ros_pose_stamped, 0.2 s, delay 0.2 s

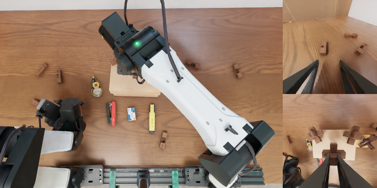R 369 27 198, 31 5 -95, -3 -100 -7, 18. L 260 376 35, 46 78 -43, 87 -50 4, 52. Camera 145 4 705, 25 1 -97, 0 -100 -1
right_pose: {position: {x: 0.3686, y: 0.0265, z: 0.1981}, orientation: {x: -0.987, y: 0.020, z: -0.159, w: 0.030}}
right_gripper: {position: 0.0175}
left_pose: {position: {x: 0.2596, y: 0.3759, z: 0.0350}, orientation: {x: -0.725, y: -0.433, z: -0.471, w: 0.255}}
left_gripper: {position: 0.0520}

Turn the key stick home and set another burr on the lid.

right_pose: {position: {x: 0.3689, y: 0.0268, z: 0.1982}, orientation: {x: -0.987, y: 0.020, z: -0.159, w: 0.030}}
right_gripper: {position: 0.0000}
left_pose: {position: {x: 0.2512, y: 0.3813, z: 0.0341}, orientation: {x: -0.721, y: -0.430, z: -0.465, w: 0.281}}
left_gripper: {position: 0.0517}
